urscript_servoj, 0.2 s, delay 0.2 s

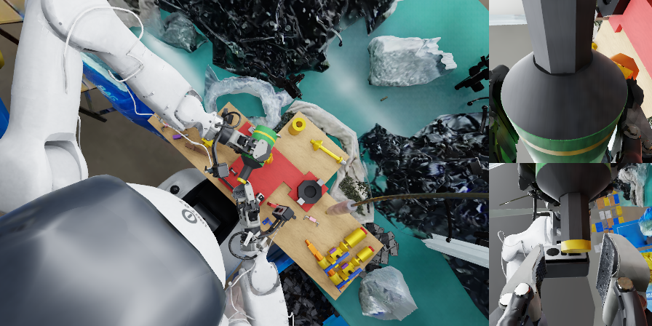R joints -113 -34 55 -129 35 -22 3, 239 -38 237, 63 78 5, -21 23 -95, 44. L joints 159 58 -119 -115 95 38 -3, 338 -8 220, 24 -92 -32, -20 28 -94, 80. Camera 241 -31 985, 6 6 -100, 69 -73 0
servoj([-1.9718, -0.5989, 0.9530, -2.2484, 0.6176, -0.3893, 0.0600]) # right
rq_move(162) # right
servoj([2.7836, 1.0169, -2.0747, -1.9984, 1.6616, 0.6607, -0.0588]) # left
rq_move(86) # left

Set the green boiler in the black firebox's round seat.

servoj([-1.9790, -0.6230, 0.9658, -2.2452, 0.6161, -0.3711, 0.0747]) # right
rq_move(159) # right
rq_move(170) # left
